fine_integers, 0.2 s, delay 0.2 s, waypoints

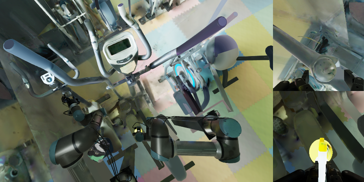R 189 148 512, 0 0 -100, -53 -85 0, 16. L 822 489 886, 80 20 -56, 39 55 74, 73. Camera 357 71 2074, 16 -10 -98, -52 -85 0
18851,14757,51217,-30154,8633,-2,1607,82186,48924,88602,9614,20632,7521,7282

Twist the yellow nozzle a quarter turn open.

19704,13014,52723,-30715,6809,-24,12,79764,48235,90260,9673,20601,7586,8716
